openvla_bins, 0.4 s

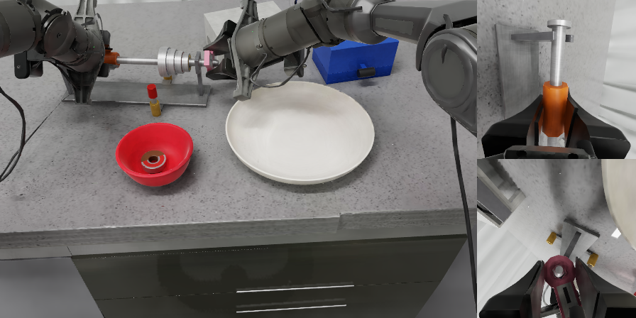R -36 -154 713, -69 13 71, -6 97 -23, 36. L -224 -163 732, 4 -3 100, 5 -100 -3, 24. Camera 480, -2 -69 -72

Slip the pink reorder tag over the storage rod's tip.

122 128 128 128 128 128 0 128 128 128 128 128 128 0
